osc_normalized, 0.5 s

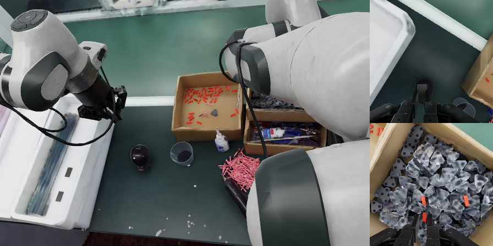R 635 -214 119, 1 0 -100, 48 -88 1, 17. L 534 223 174, -1 -2 -100, 49 -87 1, 14. Camera 153 -195 866, 45 28 -85, 13 -96 -25

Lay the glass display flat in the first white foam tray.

[0.000, 0.000, 0.000, 0.000, 0.000, 0.000, 0.62, -0.128, 0.316, 0.032, 0.006, 0.005, -0.238, 1.00]
